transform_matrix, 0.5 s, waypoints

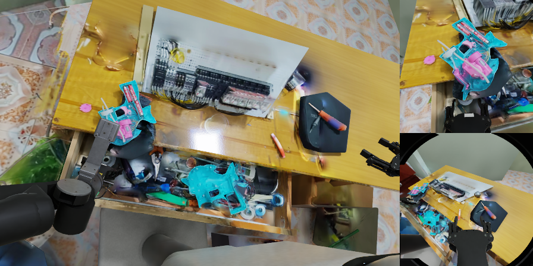R 258 -425 367, 75 32 -59, 37 -93 -3, 70. L 291 210 55, 45 -16 -88, -34 -94 0, 68. Camera 149 174 811, 29 -31 -91, -7 -95 30
right matrix: 0.552 0.374 0.745 0.258 0.197 -0.927 0.319 -0.425 0.810 -0.029 -0.585 0.367; gripper: 0.070
left matrix: 0.826 -0.340 0.450 0.291 -0.299 -0.940 -0.162 0.210 0.479 -0.001 -0.878 0.055; gripper: 0.068

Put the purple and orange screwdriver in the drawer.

left matrix: 0.788 -0.573 0.226 0.297 -0.552 -0.820 -0.153 0.219 0.273 -0.005 -0.962 0.102; gripper: 0.069
